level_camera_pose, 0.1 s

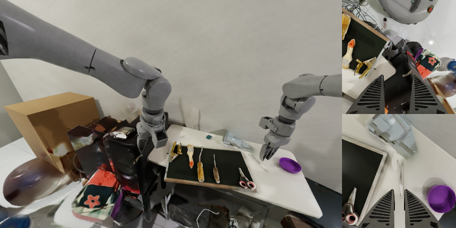R 491 546 511, 2 100 7, 97 -4 24, 26. L -92 434 462, -15 95 28, -89 -1 -45, 72. Base. Camera 616, 0 49 87, 100 -1 0
R623637378502600507597496524026 L477608366485595528411499455072 B500500500

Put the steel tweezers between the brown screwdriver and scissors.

R623636378502600507597496524028 L477608366485595528411500455075
